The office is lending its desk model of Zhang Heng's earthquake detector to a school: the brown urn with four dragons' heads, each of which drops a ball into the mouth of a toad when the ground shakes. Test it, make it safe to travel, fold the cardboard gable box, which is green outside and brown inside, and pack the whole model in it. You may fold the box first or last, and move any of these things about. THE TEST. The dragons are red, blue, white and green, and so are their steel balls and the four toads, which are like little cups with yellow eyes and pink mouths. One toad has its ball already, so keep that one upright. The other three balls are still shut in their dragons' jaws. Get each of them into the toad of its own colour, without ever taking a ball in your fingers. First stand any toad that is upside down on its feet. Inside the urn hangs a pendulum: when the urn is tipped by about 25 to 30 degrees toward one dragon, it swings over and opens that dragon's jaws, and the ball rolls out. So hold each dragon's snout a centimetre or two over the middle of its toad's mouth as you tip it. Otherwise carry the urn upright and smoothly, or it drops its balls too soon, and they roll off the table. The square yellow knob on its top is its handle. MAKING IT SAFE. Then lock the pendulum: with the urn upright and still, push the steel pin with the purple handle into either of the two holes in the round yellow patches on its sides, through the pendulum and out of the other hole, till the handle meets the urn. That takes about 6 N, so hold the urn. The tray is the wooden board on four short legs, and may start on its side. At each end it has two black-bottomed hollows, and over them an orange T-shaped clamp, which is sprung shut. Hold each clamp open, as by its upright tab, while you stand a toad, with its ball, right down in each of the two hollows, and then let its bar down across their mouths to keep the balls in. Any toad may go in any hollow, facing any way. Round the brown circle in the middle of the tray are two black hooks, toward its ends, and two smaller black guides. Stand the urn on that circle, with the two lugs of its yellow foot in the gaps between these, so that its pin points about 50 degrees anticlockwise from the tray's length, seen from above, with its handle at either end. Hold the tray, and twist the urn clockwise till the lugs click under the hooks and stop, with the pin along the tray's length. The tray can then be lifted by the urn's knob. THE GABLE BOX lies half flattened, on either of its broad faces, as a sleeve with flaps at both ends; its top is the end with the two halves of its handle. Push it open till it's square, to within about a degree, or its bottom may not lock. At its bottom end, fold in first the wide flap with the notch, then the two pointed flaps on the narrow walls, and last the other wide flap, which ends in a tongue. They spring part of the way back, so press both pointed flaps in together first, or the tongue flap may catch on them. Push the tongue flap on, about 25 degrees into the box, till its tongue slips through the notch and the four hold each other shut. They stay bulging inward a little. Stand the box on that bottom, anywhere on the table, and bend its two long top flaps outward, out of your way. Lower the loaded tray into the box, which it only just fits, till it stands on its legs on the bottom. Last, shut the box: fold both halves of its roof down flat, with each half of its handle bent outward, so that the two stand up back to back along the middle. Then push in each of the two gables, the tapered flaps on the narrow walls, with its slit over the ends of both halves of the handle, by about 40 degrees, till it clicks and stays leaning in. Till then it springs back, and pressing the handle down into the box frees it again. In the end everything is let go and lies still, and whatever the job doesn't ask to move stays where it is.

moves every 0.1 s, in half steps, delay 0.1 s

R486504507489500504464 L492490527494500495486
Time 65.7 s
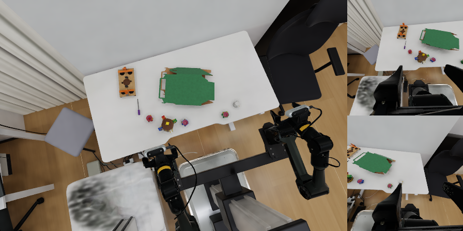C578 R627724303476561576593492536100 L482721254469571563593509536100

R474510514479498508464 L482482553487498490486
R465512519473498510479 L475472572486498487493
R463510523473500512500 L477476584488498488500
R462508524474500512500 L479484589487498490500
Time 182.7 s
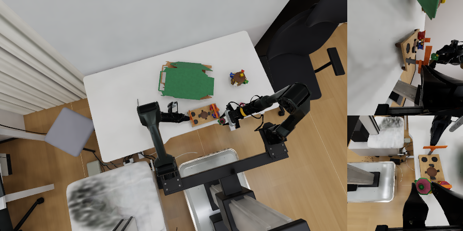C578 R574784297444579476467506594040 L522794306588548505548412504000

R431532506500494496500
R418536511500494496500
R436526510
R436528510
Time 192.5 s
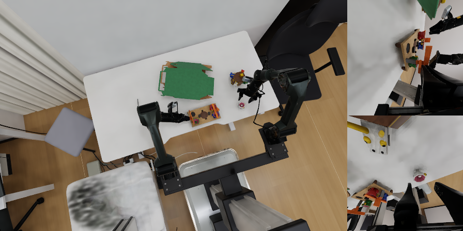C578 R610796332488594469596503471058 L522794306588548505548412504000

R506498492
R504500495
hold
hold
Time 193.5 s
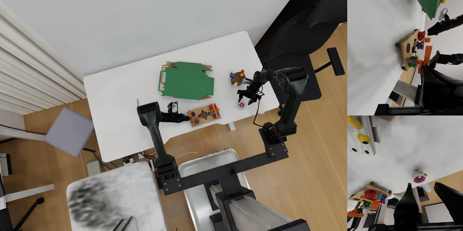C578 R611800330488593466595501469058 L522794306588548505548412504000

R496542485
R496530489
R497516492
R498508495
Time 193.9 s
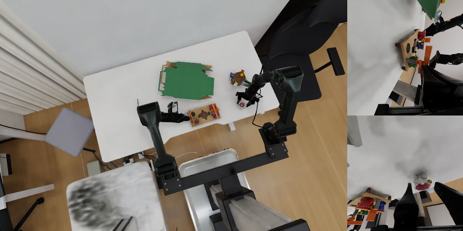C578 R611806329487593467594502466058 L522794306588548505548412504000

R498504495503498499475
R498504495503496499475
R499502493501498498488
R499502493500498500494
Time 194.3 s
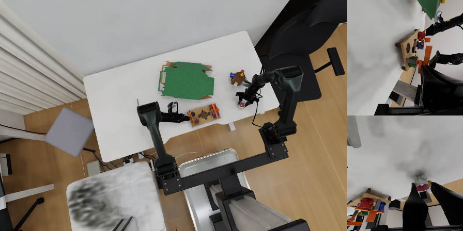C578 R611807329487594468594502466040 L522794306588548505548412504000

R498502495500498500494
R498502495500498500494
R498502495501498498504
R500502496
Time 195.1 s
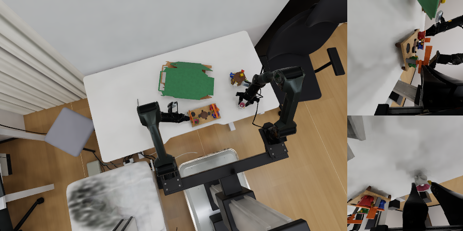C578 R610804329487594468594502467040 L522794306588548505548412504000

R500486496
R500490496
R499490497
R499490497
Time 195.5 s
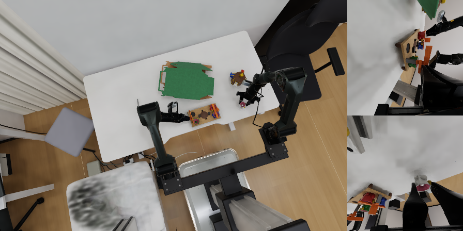C578 R610802329487594468594502467040 L522794306588548505548412504000

R501492498
R501496498
hold
hold
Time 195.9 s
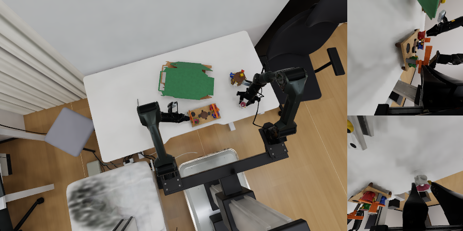C578 R610801328487594468594501467040 L522794306588548505548412504000

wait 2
R461474493500512500500
R423450486499526497500
R393432479497536497500
R381426476496544498500
R392438481497540501500
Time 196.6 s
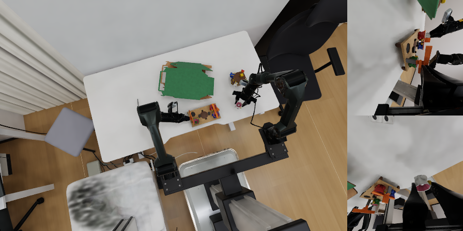C578 R599793326486594468590499457040 L522794306588548505548412504000

R402448488499536502500
R410454494501532503500
R436468499503524503500
R435476499503522503500
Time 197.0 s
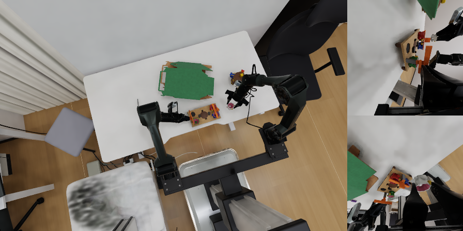C578 R584785323481594471581498441040 L522794306588548505548412504000

R423478495503524503500
R409478496502528505500
R428482502502522505500
R428492504503524503500
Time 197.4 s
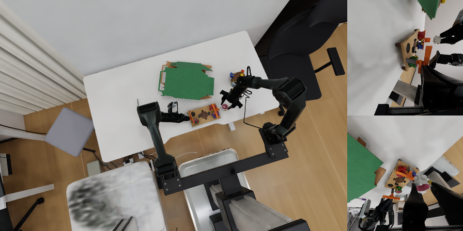C578 R573782320478594472574497433040 L522794306588548505548412504000

R420502503503526503500
R407508501503530503500
R428510502503524503500
R428520502502526501500
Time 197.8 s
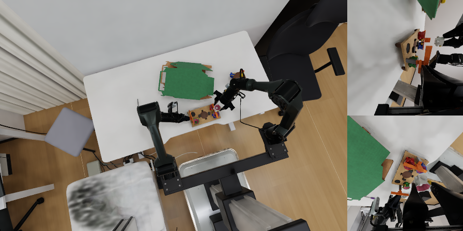C578 R562781319474593475566498425040 L522794306588548505548412504000

R425530501502530501500
R413536502502534501500
R433528502502526501500
R431530501504528502500
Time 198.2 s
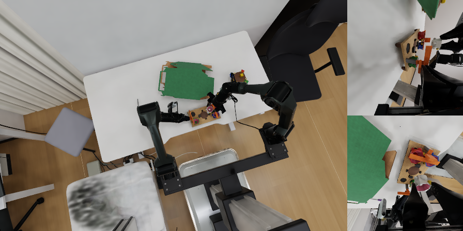C578 R551785317473594479555497417040 L522794306588548505548412504000

R425534501503532503500
R418538502503534503500
R437528504503526503500
R445526505503522503500
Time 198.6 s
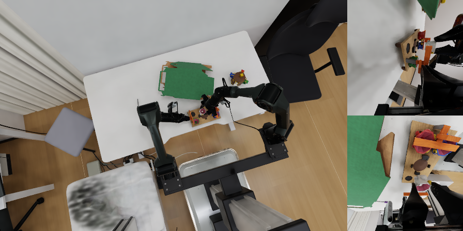C578 R541790316470594483543497410040 L522794306588548505548412504000

R450526503503520503500
R448526503505520504500
R453524502502516505500
R459520508502514505500
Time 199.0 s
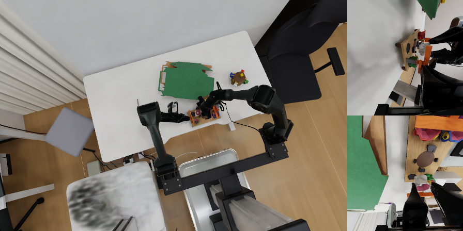C578 R535794315469594486535497406040 L522794306588548505548412504000

R465516508503512503500
R469514510503512503500
R472512507505510504500
R478516510505508504500
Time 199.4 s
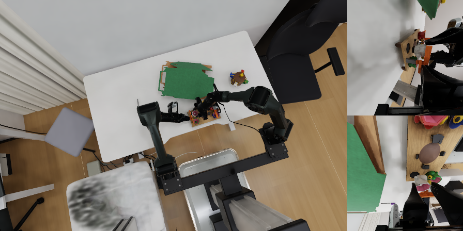C578 R531796315468594487530497405040 L522794306588548505548412504000

R482520511503506503500
R484520510503504503500
R486514511
R488508512
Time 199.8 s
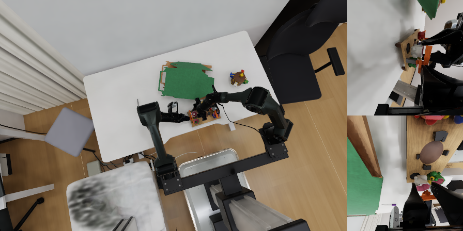C578 R531798314468594488528497404040 L522794306588548505548412504000

R486504511
R486504511
R488504512
R488504512
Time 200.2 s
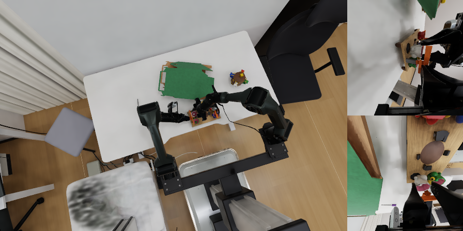C578 R530798314467594488528497404040 L522794306588548505548412504000

R490502508
R493502506
R497502503
hold
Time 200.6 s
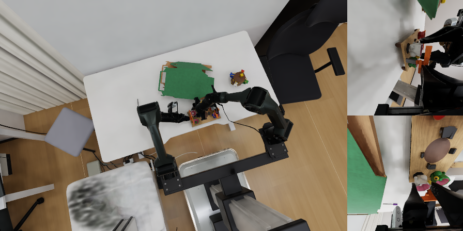C578 R529799316466593489527499404040 L522794306588548505548412504000

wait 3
R502502501
R503506499
R503506499
R504504500
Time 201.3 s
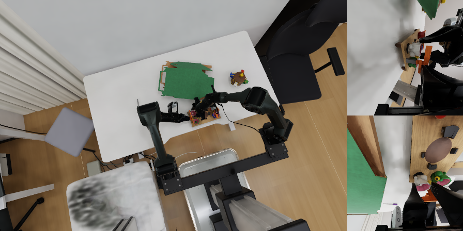C578 R529799316466593490528499404040 L522794306588548505548412504000

R504506500
R504510500
R504512500
R504514500
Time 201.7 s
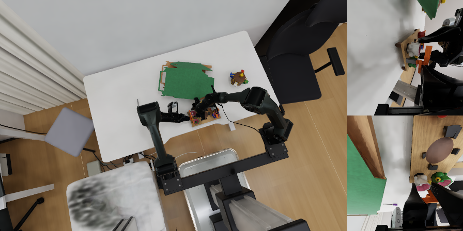C578 R529800316466593490528499404040 L522794306588548505548412504000

R503510499
R502506501
hold
hold
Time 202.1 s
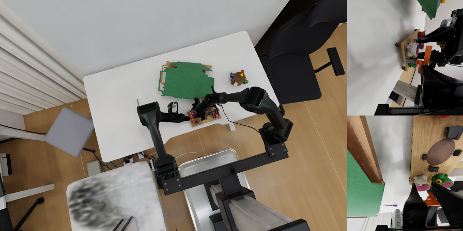C578 R529801316466593490528499404040 L522794306588548505548412504000

hold
R502502501500502500514
R503502499500502500506
hold
R504502500
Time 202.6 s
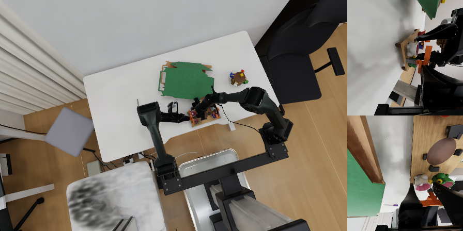C578 R529801316465593490527500404047 L522794306588548505548412504000

R505502498
R505502498
R505502498
R514472502
R523444506
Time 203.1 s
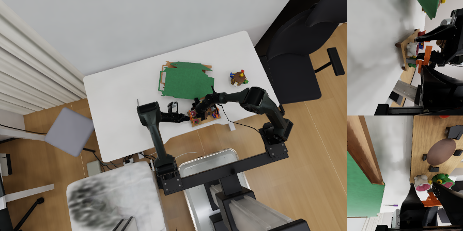C578 R529801316466593490527500404046 L522794306588548505548412504000

R540432514
R553432524
R569454527
R572470525498498499500
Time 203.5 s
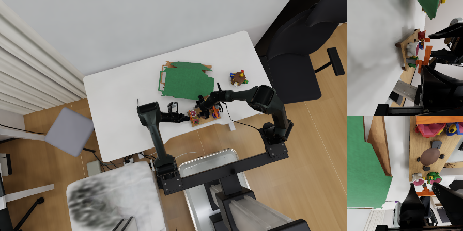C578 R535793318465593491526501403046 L522794306588548505548412504000

R566480519
R539484511
R531484510
R529484509
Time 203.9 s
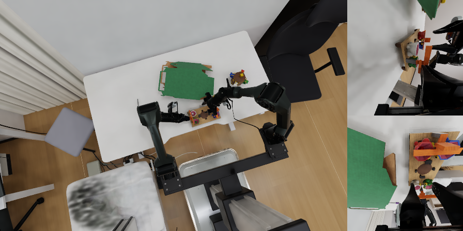C578 R545791322466594491527500404046 L522794306588548505548412504000

R529486509
R525486507
R520486505
R518486504
